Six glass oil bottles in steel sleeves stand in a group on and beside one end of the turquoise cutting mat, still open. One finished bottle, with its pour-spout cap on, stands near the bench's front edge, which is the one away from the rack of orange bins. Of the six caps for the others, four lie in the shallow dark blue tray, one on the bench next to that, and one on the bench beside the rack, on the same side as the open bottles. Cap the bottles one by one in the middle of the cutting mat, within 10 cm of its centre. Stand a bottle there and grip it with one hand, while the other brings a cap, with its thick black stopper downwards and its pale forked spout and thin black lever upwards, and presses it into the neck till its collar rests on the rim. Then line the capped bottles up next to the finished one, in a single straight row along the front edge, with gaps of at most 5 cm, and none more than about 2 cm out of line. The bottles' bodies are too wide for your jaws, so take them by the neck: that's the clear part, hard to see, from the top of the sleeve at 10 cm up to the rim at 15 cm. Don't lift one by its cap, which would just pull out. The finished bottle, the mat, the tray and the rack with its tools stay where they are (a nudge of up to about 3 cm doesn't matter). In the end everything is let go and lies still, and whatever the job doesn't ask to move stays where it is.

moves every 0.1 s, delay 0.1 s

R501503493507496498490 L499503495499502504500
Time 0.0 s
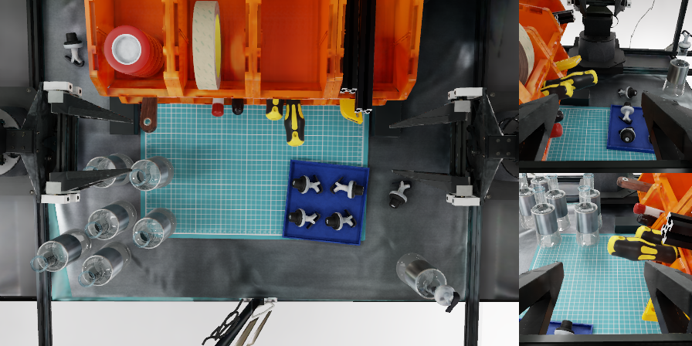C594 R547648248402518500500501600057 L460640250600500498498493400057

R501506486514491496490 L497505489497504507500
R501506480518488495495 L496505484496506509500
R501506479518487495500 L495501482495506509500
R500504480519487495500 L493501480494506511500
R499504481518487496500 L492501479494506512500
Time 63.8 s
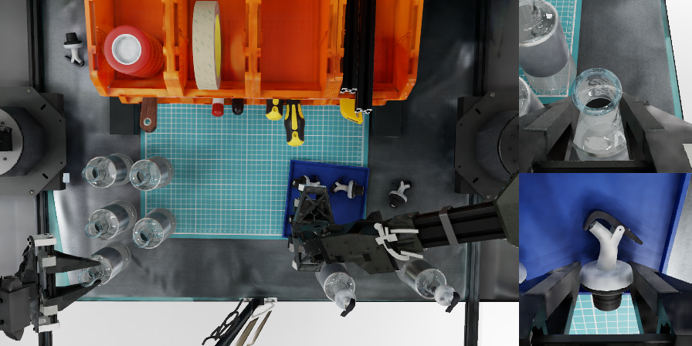C594 R520713214486599502491501400031 L432686194585553501500501400025

R500500501500500500489 L500500500500500500489
L500500500500500500489
R500489501500501500490 L500496500
R500478501499502501490 L499493500
R499478500 L500493499
R497475497496505504490 L501491498
R498475495494507506490 L502489498
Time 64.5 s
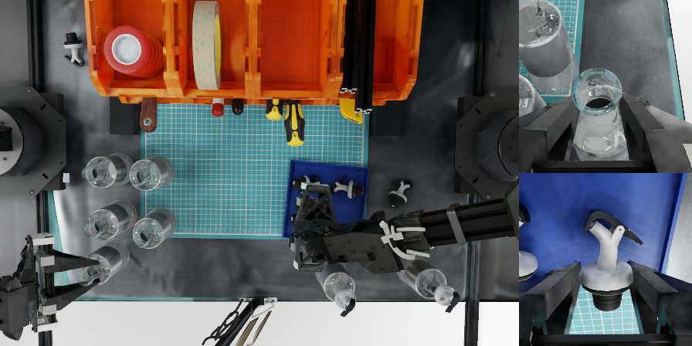C594 R521710215486599502489500401031 L432685195584554502501502400025

R498475495494508506490 L503487497
R498478496494508505490 L503489498
R498485497496504504490 L503492498
R498482496494508506490 L506487499
R498477495491513508490 L509480500
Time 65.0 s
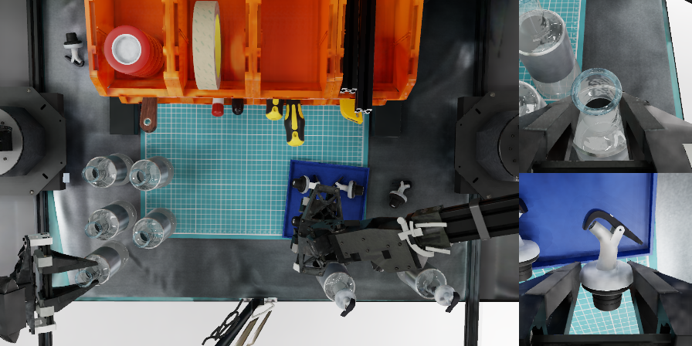C594 R521703214481598497478492403031 L432683196584554501500502400025

R497479495492510507490 L508483499
R497487496496504505490 L505490498
R498493498498501502490 L502494497
R499494498 L501495497
R498493498 L501495496
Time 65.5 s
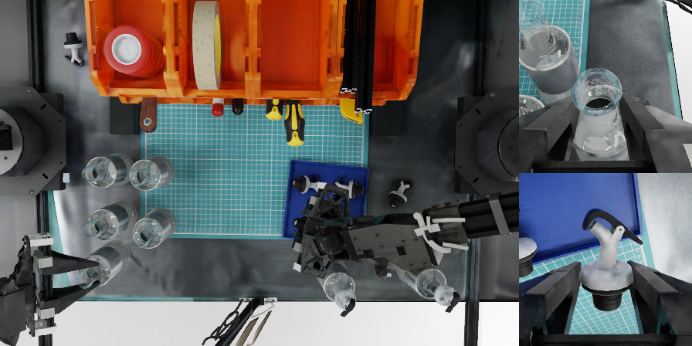C594 R521699214475597492469485406031 L434679196584554502501502400025

R498493497 L501497497
R498495497 L501498498
R499497498
R499498499
R499498499
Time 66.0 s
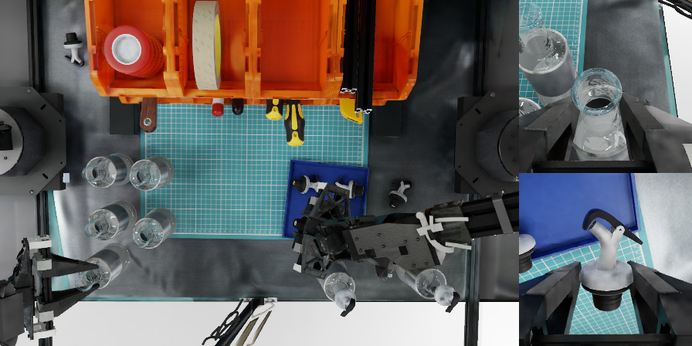C594 R521698214474596492469484406031 L434678195585553501501501400026

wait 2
R498499499
hold
R498496500497505503490 L513498493500501500490
R497493500494510506490 L526497486500502500490
R499493501493512506490 L529498486
R500495503493511505490 L532499487500502500490
R501496504493512505490 L535499487500503500490
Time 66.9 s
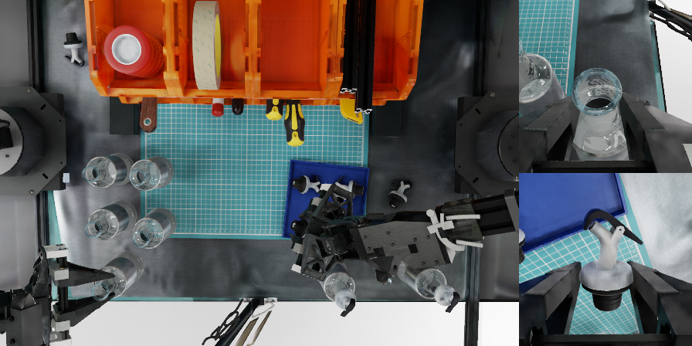C594 R519695213466593488462475411031 L442677191585553500499501400026

R501497505492512505490 L539498488499503500490
R501499504494509503490 L528498492
R500499504494509503490 L528498498
R501499505493511503490 L532498502500502501490
R500497504492512504490 L539497506
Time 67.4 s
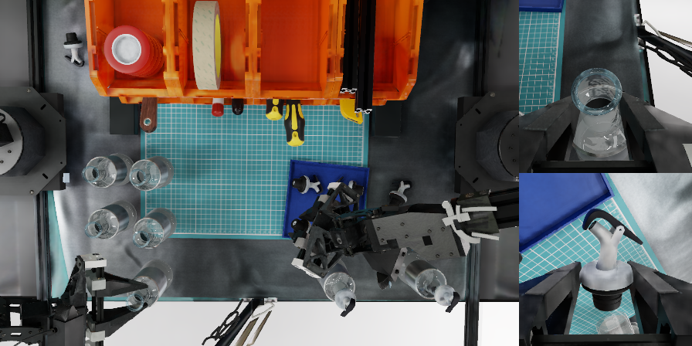C594 R519692213457589484453463420031 L457676188585553497496501400026

R501499504495508503490 L529498506
R501500504494508503490 L526499510
R500498503493510504490 L527499514
R499498504491512504490 L533498521
R500499504494508503490 L525498516
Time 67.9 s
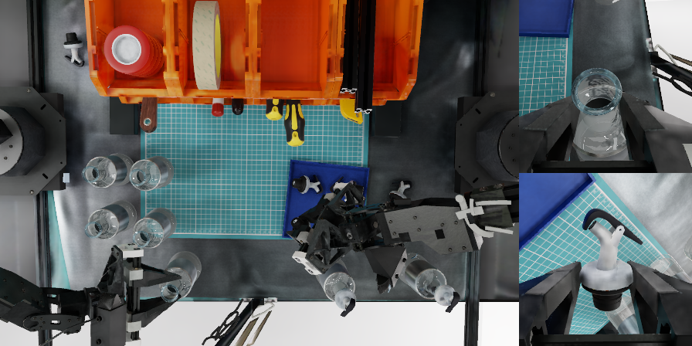C594 R518689214448584481446451432031 L471675193584554497495501400026

R500499503494508503490 L522500517
R499499503492510503490 L523501519499500500490
R498499503491511504490 L528502526
R499500503493508503490 L521500520
R499500503493508503490 L520500521
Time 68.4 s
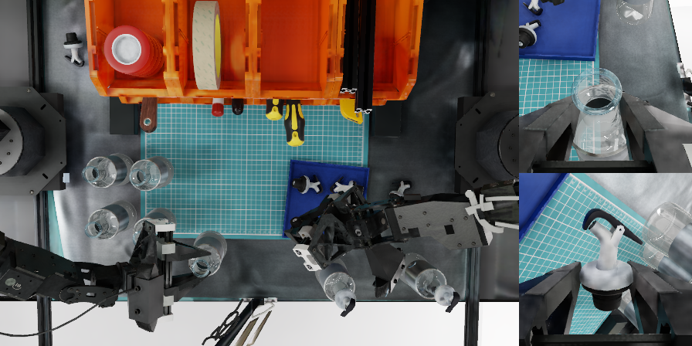C594 R516687214440578479442440445031 L482676203584554498497502400026

R498500503491509503490 L521501522499500500490
R497499502490510504490 L526501529
R498500503492508502490 L520501523
R498500502491509502490 L518502522498498500490
R497499502489510503490 L520503522
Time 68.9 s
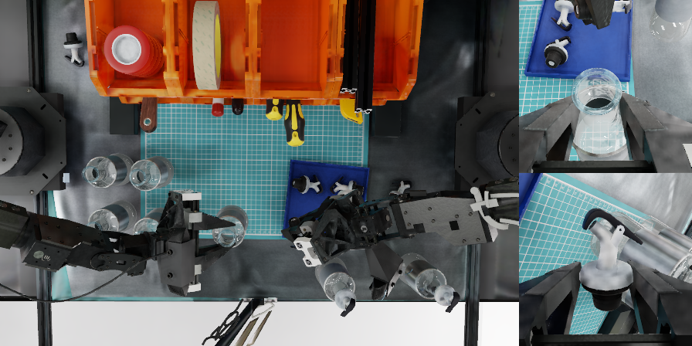C594 R515685214433571477440431459031 L492677214584554499498502400026

R497499502489510504490 L520503524
R495497502486512505490 L515506521
R494496501484513505490 L509510511
R493496501482514506490 L504515502
R493496501481513506490 L502518499
